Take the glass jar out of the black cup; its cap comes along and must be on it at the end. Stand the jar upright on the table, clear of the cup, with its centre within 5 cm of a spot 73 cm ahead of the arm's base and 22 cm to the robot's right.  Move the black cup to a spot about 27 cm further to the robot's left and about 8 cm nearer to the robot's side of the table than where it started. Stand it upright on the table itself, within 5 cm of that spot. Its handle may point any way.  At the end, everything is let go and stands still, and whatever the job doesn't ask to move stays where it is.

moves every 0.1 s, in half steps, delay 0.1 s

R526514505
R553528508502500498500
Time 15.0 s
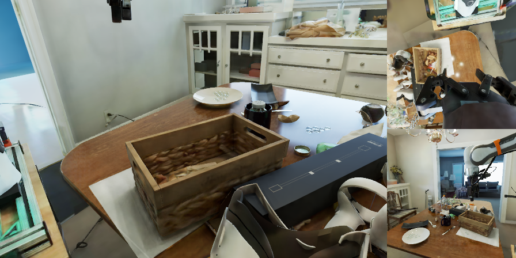C527 R454508407495599487449509586084e353430360

R579538512
R575534510
R583534511504498499500
R591532513
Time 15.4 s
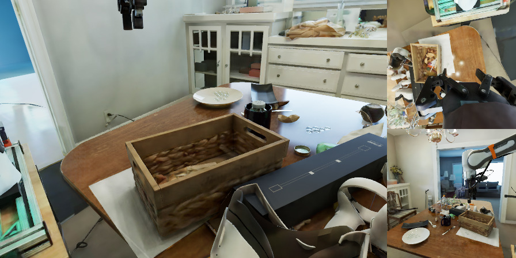C527 R461514409495599488450508587084e358429363

R599532514
R583524513
R587528514504498499494
R591530516506498499494
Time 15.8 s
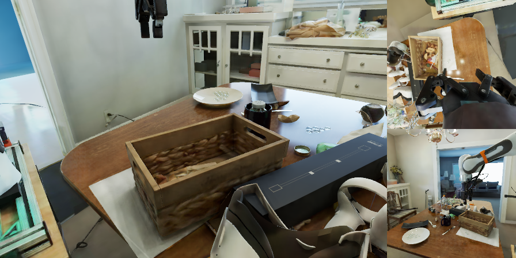C527 R471519410496599489450508586083e367428368

R599534516508498499495
R583526513506498499500
R587530514506498499500
R592530519506498499500
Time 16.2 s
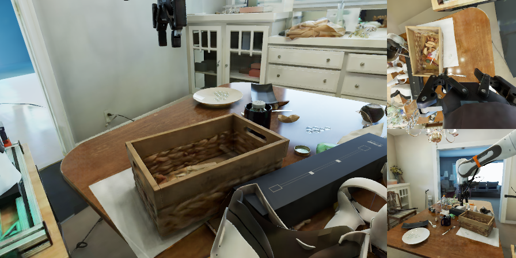C527 R482525411497599490450507586078e377429373

R600534520508498499500
R585528515508498499500
R589532514506500499500
R592532517507498497500
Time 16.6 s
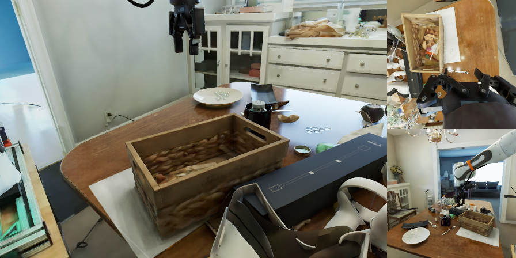C527 R492530413497600492450506587078e386431378

R602534519509498497500
R587528516506498499500
R591532514506498499494
R594534517507498497494
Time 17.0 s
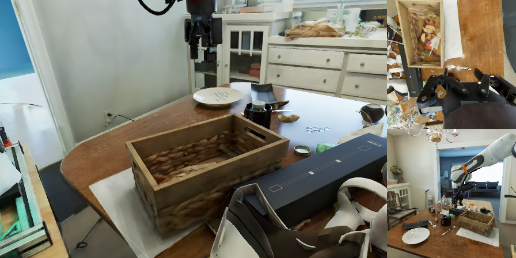C527 R502535415498600493451505587077e395435382

R604536519509498497495
R589528516507498497500
R593532515509498497500
R596534518509498497500
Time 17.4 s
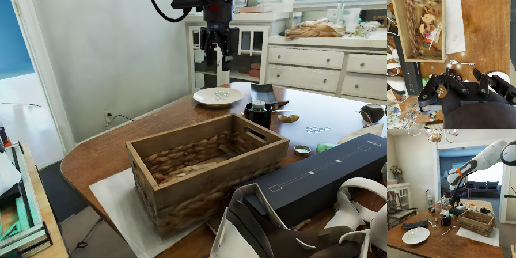C527 R513541417498600495451503587071e404440386

R604538519511498496500
R589530516509498496500
R588538518507498497496
R590542520507498497500
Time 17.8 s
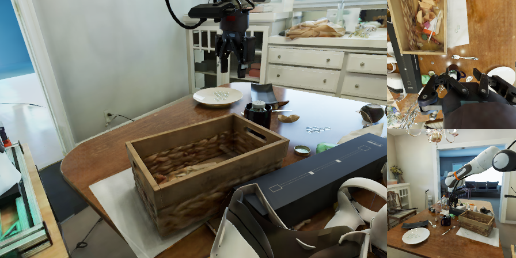C527 R523546418499600497451502587071e413446389

R593546525505496497500
R582540521504496499500
R573540521
R564536520
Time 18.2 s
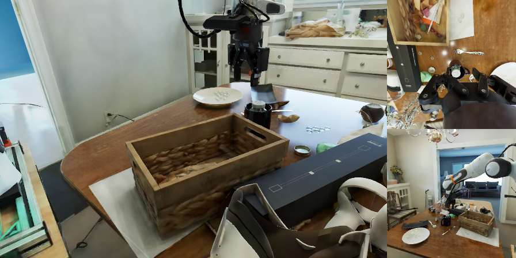C527 R533553420500600497451502587067e421454392

R556530518506498501500
R548524515506498501500
R540518513506498501500
R532512512506498503500
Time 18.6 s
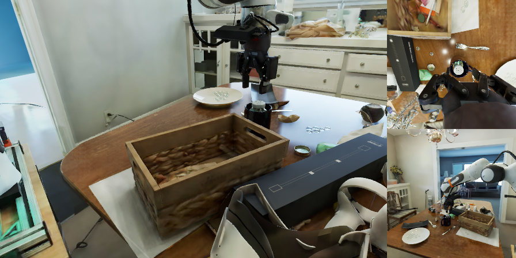C527 R539559422501600498451503587067e426461394

R528508511506498503500
R525506511506496503500
R523506510506496503500
R521508510506498503500
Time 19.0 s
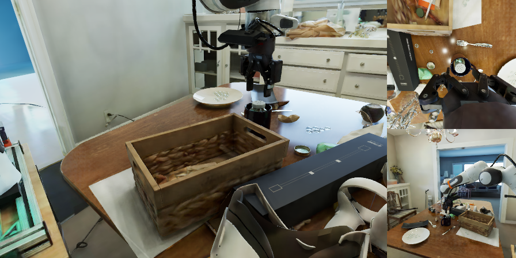C527 R542561423501600498451503587067e429464394

R517504507506498503500
R513502506504498503500
R509496506504498503500
R507494505506498503500
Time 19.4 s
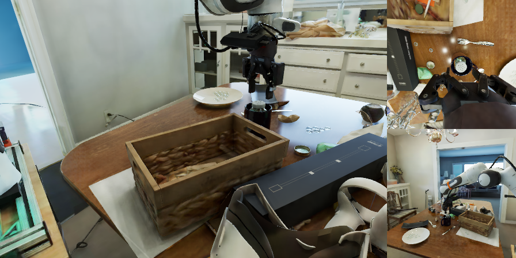C527 R544563423502600498451503587067e430467395

R507492505505498505500
R505492505505498505500
R508494503
R506498501
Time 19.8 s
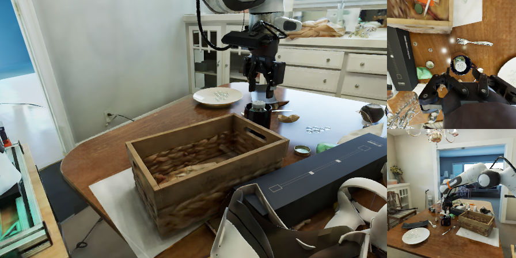C527 R544562423500600499451501587067e431467394

hold
hold
hold
hold
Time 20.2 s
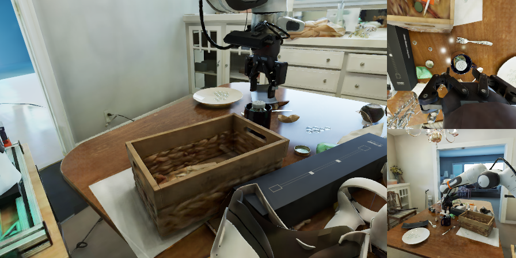C527 R545562423499600500450499587067e432469394

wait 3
R496512499
R494522501
R492528501
R494526501
R494524501498500498493
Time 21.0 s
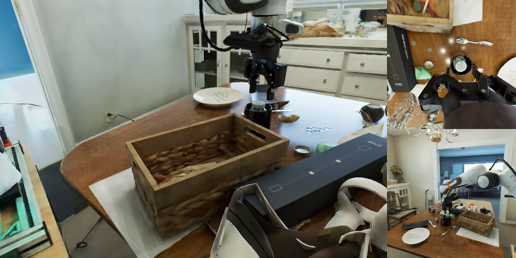C527 R545564424498600500450499587067e432469394

R496524501501500496493
R496524501501500496494
R495526503
R497526504
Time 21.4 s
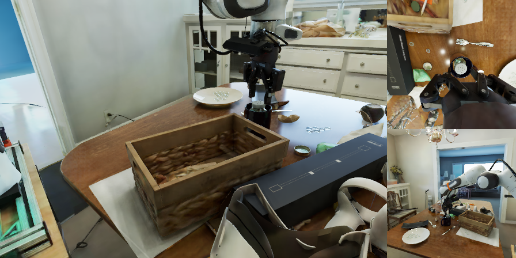C527 R544567424497600500450499587060e433470394

R499522504501500494500
R500516502499500494500
R502510502499500494500
R502508502499500494500
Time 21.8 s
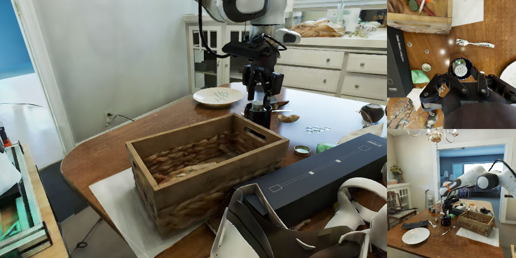C527 R543569424497600500450499587060e433471394

R502506502499500494500
R502506502499500494500
R500506500
hold
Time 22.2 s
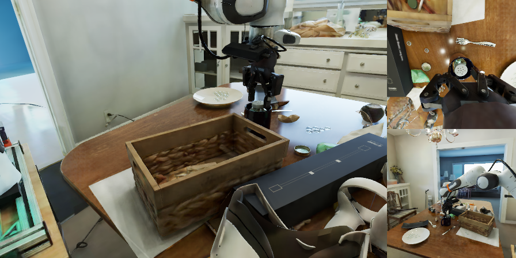C527 R544570424499600500450499587060e433471395

R497496495
R497492495
R497490493
R497492495
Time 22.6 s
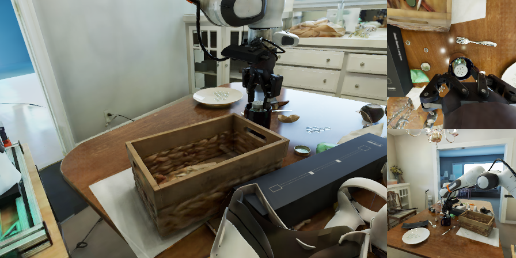C527 R544571425500600500450500586060e432470395

R498496498
R498500498
hold
hold
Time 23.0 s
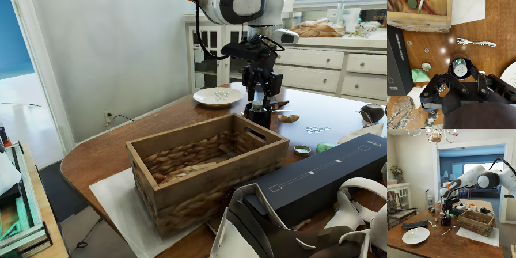C527 R543570424500600500450500587060e432469395

hold
hold
hold
R502502500500500500460
R502502500500500500460
